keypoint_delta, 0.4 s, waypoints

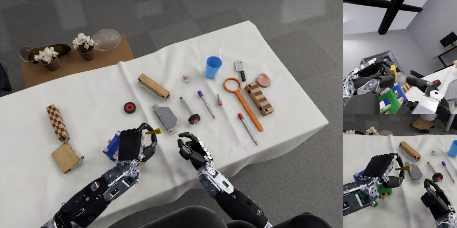R 34 661 247, -77 -44 46, 20 52 83, 19, tips 27 22 142, 16 63 140, 2 26 75, -14 30 76, -32 34 79. L -52 643 261, 48 49 73, -34 -67 67, 9, tips -15 32 138, -5 65 134, 6 33 70, 22 35 69, 39 39 69. Camera 764, 1 89 45, 100 -1 0

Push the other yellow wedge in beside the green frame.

R465495494499495494501502505t500501500i500499500 L500500500503506494497494506t500500500i500500500
